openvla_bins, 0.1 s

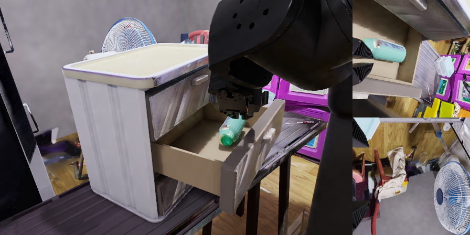R 368 -228 1011, -82 21 52, -23 -97 3, 80. L 142 -10 537, 28 27 92, 95 8 -31, 6. Camera 457, -7 -91 -40

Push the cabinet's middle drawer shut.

128 128 128 128 128 128 216 129 129 124 128 124 126 11
